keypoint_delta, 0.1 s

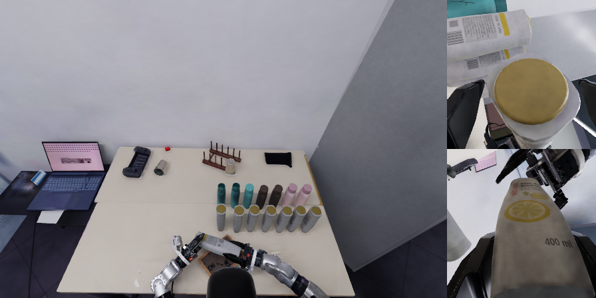R 34 859 287, -95 2 32, -31 -33 -89, 51. L -64 861 331, 69 -25 68, -9 -96 -26, 82. Camera 1009, 1 72 69, 100 -2 0

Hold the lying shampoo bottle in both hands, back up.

R500499500489486470511510534 L500500500500496499500504501
